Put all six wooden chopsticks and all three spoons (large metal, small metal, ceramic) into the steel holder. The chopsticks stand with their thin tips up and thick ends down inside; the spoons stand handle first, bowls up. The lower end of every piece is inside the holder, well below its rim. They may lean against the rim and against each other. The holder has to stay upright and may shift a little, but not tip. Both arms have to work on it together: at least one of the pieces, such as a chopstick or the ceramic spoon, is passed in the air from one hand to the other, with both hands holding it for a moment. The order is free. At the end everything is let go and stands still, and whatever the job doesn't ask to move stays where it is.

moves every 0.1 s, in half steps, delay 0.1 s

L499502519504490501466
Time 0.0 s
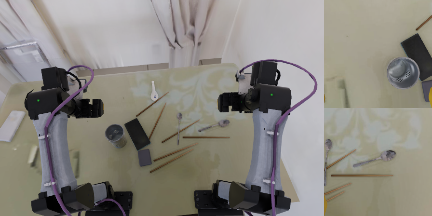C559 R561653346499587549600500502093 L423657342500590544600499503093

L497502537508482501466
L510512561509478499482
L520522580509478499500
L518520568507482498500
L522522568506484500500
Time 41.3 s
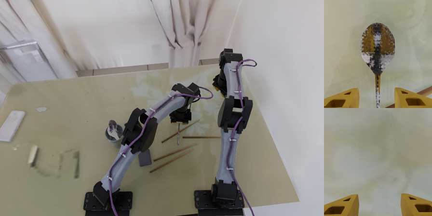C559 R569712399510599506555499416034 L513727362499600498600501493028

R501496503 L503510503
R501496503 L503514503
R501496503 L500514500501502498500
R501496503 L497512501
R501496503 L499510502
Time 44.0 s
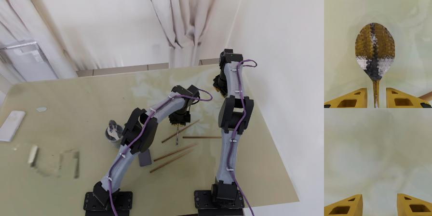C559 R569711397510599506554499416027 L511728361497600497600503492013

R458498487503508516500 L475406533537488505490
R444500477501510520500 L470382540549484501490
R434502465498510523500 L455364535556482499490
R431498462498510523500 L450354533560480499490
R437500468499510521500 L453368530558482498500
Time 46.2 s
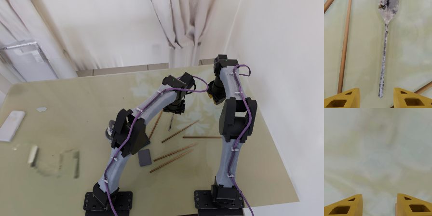C559 R558708385501600504547503412027 L504709371495598517598507484027

R499510497 L510500514483516494500
R499506497 L509502512485514494500
L501504503486510497500
L497506501488506498500
L497504501492504497500
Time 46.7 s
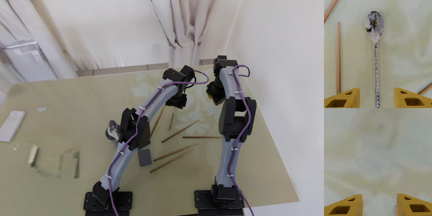C559 R558710385501600502547502412027 L508709376501599513597503476027

L499502508495502496500
L500502511
L501502515499500496500
L498506510
L495508502
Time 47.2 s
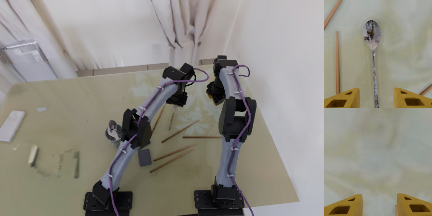C559 R558710385501600502547502412027 L509709379503599514597501474027

L497506503
L497506501
L497506501
L494506498
L496506499
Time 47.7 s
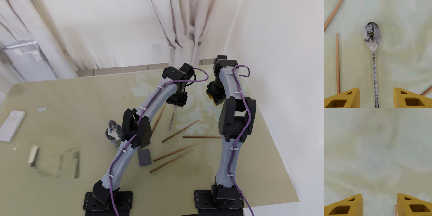C559 R558710385501600502547502412027 L509709379503599514597500474027

L496506499
L496504499
hold
hold
hold
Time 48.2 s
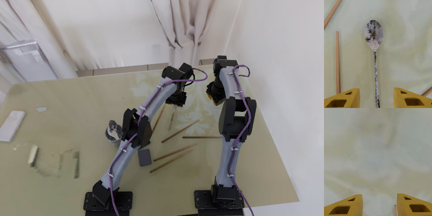C559 R558710385501600502547501412027 L508710379503599512597500474027

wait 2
L510502514507498494500
L519506530514498490500
L516522531514496490500
L514528533514496490500
L509526522512496491500
L506514519512496491500
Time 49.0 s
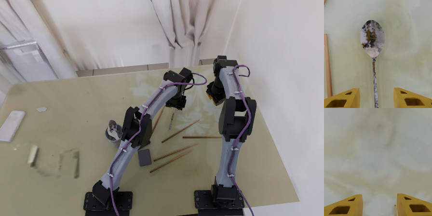C559 R558710385501600502547501412027 L508720380502600509597501475027

L506494517514496492500
L508484514514498492500
L508480514514498492500
L505482510511498493500
L507474511512498491500
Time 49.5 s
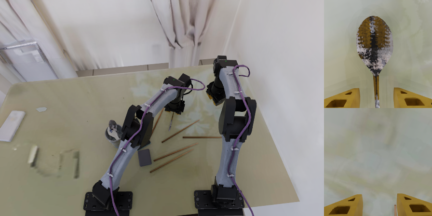C559 R558710385501600502547501412027 L507728379500600507597502475027

L507474511512498491500
L507480511511498493500
L505484510511498493500
L505488508508498495500
L504492508508498495500
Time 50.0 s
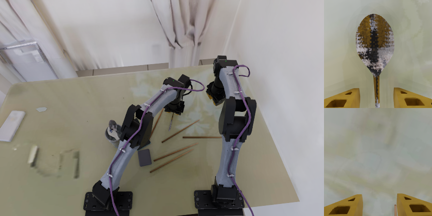C559 R558710385501600502547501412027 L507729378501600508597501475027

L501496504506498496500
L499500502505498498500
hold
hold
hold
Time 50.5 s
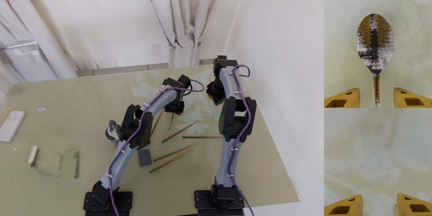C559 R558710385501600502547501412027 L507729378502600509597501475027

hold
hold
hold
hold
hold
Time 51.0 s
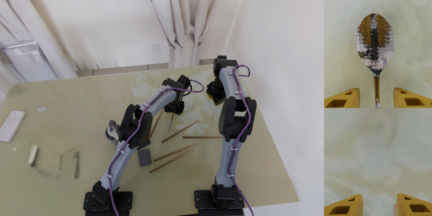C559 R558710385501600502547501412027 L507729378502599510597500475027

L500500500500498500473
L500500500500498500473
L498500499499498502488
L498500499499498502488
L498498499499500502488
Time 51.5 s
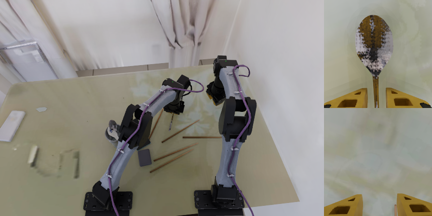C559 R558710385501600502547501412027 L507729379503599510597499476012

R498500499501502503500 L487484489495498507490
R496500499503506503500 L476470478491496514490
R496500494502508505500 L474444495503492514490
R498500489502510505500 L475420516517486511490
R500500489502510505500 L482422525523488508490
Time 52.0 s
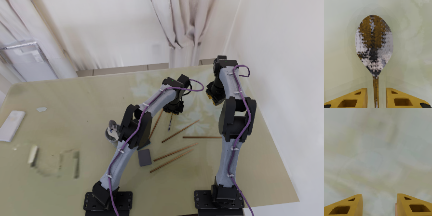C559 R557710384499600501547502412027 L505727377499600508598503478012

R501496485504514506500 L478400530537484505490
R503486486507516505500 L474376535548480503490
R504484482509518505500 L461362524556478504490
R506480485511520506500 L458362521558476504490
R504478489512518507500 L463386519552478504490
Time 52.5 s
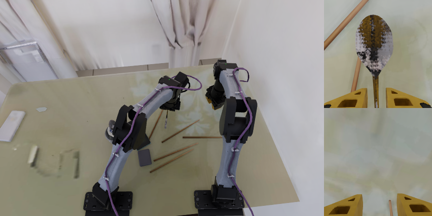C559 R556713379496600497543499410027 L498716379491597523599512490012

R505480487512518507500 L462398512549480505490
R504484484511520506500 L459406502549480507490
R504486482511520506500 L457406495546482508490
R504484482511520506500 L458394493550482508490
R504486478510520508500 L456388492553482507490
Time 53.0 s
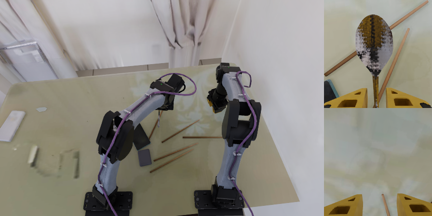C559 R557712374493600497535500406027 L487703376481589541598519504012

R504486478510520508500 L453394489549482505490
R505486474508520507500 L450396486549482505490
R503486474508520507500 L447398483551482506490
R503488475508518507500 L449404481549482507490
R503488474508520507500 L450402480549482507490
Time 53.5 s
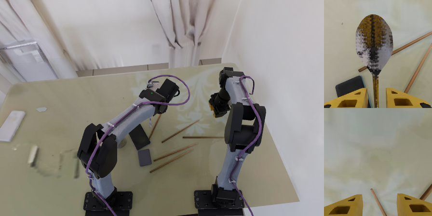C559 R557712368488599496527500404027 L477691369472577557596522518012

R504490472508520507500 L448402479551482506490
R504490472509520505500 L449408477549482507490
R505490470509520505500 L446406474549482505490
R503492469508520507500 L444404473551482506490
R503492474506518507500 L448412473547484506490
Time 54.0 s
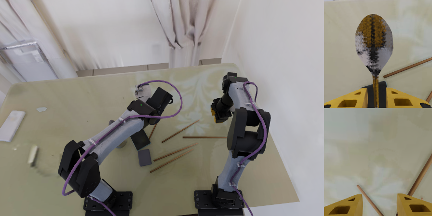C559 R557712360484599497519500402027 L466680362463563568593523530012

R503494469506518507500 L447412470549482505490
R503496467506518507500 L446412467552482504490
R503496469505516504500 L453424470545484504490
R505494470505516504500 L448424466546482502490
R503496469505516504500 L444426462548480503490
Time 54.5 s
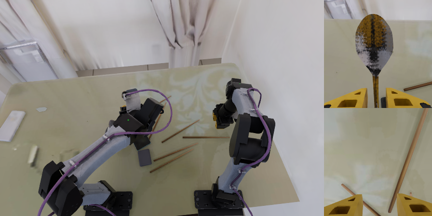C559 R558712353480598496511498401027 L456671355455546577589519541012

R503498474506514502500 L456440469540484502490
R505496476506512502500 L454446468540482502490
R503498480508512503500 L458454470537482503490
R503498480506512502500 L457464467533484503490
R502498482506512502500 L460466470531484503490
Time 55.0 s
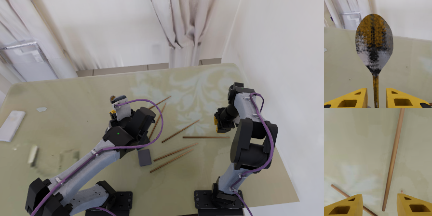C559 R558712348479598496507497400027 L447668348447531579585513552012

R501498485506512502500 L466466477530486500490
R501500485506510502500 L471470481527486501490
R502498488506510502500 L474472484523488502490
R501498492508510501500 L481468489519488501490
R503498492506510500500 L483472489516490502490
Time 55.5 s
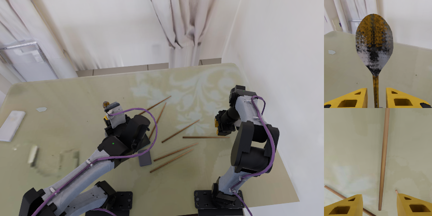C559 R558712345477597496504497400027 L441668344443523579582508557012

R501498492506508500500 L484476490515492501490
R503498492506508502500 L483482487512492502490
R502500490506508502500 L483482487512492502490
R502500490506508502500 L484480490510492502490
R501498492506506500500 L488478491510494502490
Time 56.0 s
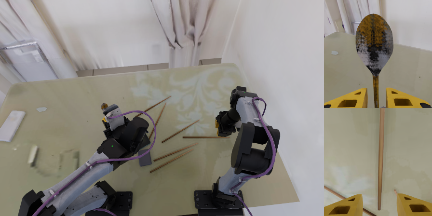C559 R558712344477597496502497400027 L440669342441521578581508559012

R501498496506506500500 L489474494511494500490
R501498498506506500500 L489474494511494500490
R501500498506506500500 L491474495511494500490
R501500498506506500500 L491474495510494502490
R501498498504506499500 L492478497508494501490
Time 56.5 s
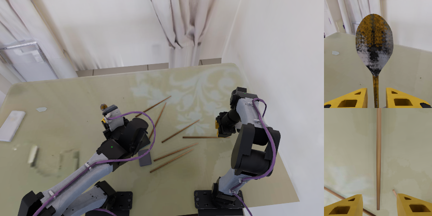C559 R558712343476597497502498400027 L439669342441520578580507559012

L494484498506496500490
L498490499
L500494500
hold
hold
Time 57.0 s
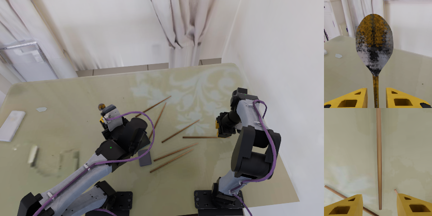C559 R558712343477597500499499400027 L438666341439517577579505561012

hold
R504510512507500498500 L505504504507500494490
R507518526514500497500 L507512505513500488490
R507530526514500497500 L508534503513500488490
R506538525511498498500 L507556498510500491490
R503544514504498499500 L506570496504500495490
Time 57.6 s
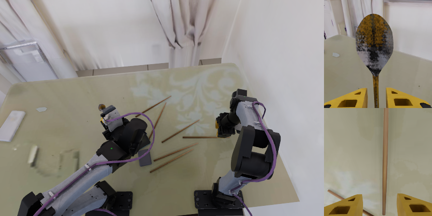C559 R559715344478597504499503400027 L438668342439515577578501562012

R501550504500498500500 L508574496501500496490
R499556497496498501500 L510578495498502499490
R498558493491498501500 L510578495
R499546496493498502500 L508558496
R501538498493498502500 L508548496501502498490
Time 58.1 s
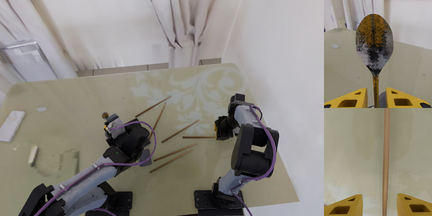C559 R559721344478597504499504400027 L438681340438516577578502562012

R501532498493498502500 L510542497
R499532497493498502500 L508544496
R498532493493498502500 L506544496497502501490
R498528493493498502500 L506534496
R498526495493498502500 L504530495497502501490
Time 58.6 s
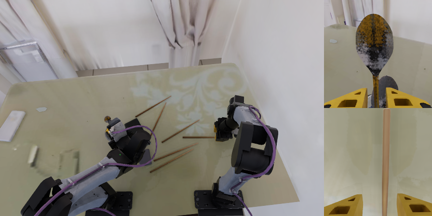C559 R559724344478597504499504400027 L439687340439516577578501562012

R498524495493498502500 L504530495497502503490
R496524492491498501500 L500534494493502506490
R497524490491498501500 L503536492491502507490
R497522490491498501500 L503532492493502506490
R496522492491498501500 L502526494494502504490
